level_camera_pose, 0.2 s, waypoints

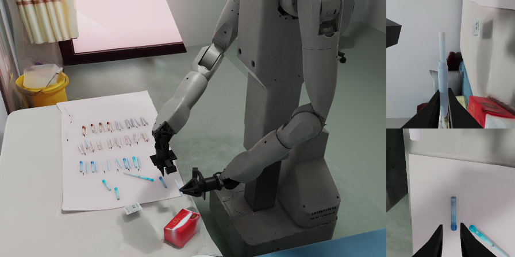R -123 1203 1411, 5 100 2, -92 6 -40, 20. L -44 1181 1273, -94 0 -33, 0 100 0, 10. Base. Camera 1298, 0 56 83, 100 0 0
R469801603505600502408506460020 L489795568406500467500600500010 B500500500

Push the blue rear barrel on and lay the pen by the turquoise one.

R467804609502600501408502460021 L489795568406500467500600500005
